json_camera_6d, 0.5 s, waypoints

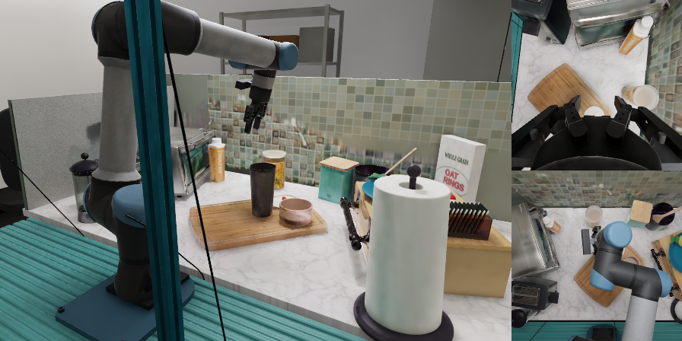R -13 -154 1274, -22 88 42, 41 -31 86, 68. Camera 527, 0 -95 -30
{"arm": {"position": [-0.013, -0.154, 1.274], "rotation": [-0.884, -0.363, 0.294, 0.412, -0.311, 0.856], "gripper": 0.068}}

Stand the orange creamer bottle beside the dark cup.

{"arm": {"position": [-0.087, -0.183, 1.463], "rotation": [-0.862, -0.501, 0.074, 0.252, -0.297, 0.921], "gripper": 0.068}}
